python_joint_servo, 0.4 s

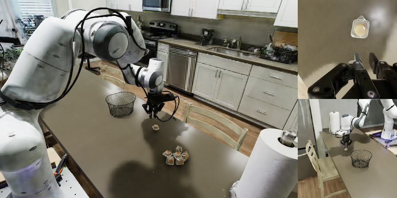R joints -5 36 16 -105 -13 139 -50, 637 105 67, -1 1 -100, -93 37 1, 22. Camera -17 -489 663, 63 61 -48, 71 -70 4
arm.servo_j([-0.093, 0.622, 0.271, -1.830, -0.223, 2.425, -0.876])
arm.gripper.move(0.022)

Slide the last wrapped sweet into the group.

arm.servo_j([-0.075, 0.718, 0.244, -1.806, -0.254, 2.498, -0.863])
